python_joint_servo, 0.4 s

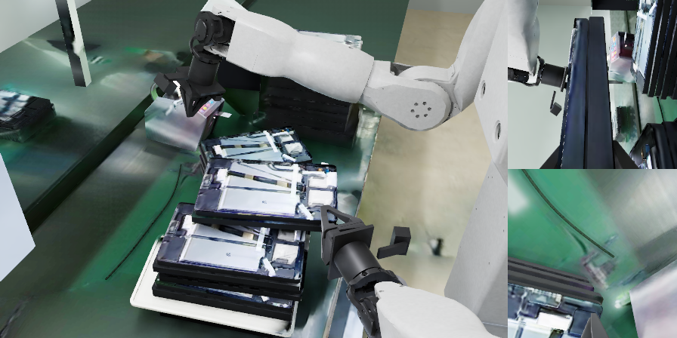R joints -22 0 -3 82 85 -38 86, 679 -228 200, 29 5 -95, 73 -65 19, 0. L joints 25 61 -85 -110 -52 3 -35, 350 61 209, 48 -88 0, -1 0 -100, 27. Camera 360 687 788, 15 -77 -62, -98 -19 1
right.servo_j([-0.382, -0.002, -0.048, 1.430, 1.488, -0.660, 1.496])
right.gripper.move(0.000)
left.servo_j([0.432, 1.067, -1.492, -1.912, -0.901, 0.056, -0.611])
left.gripper.move(0.027)

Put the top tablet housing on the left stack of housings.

left.servo_j([0.444, 1.167, -1.487, -1.873, -0.900, -0.052, -0.697])
left.gripper.move(0.000)
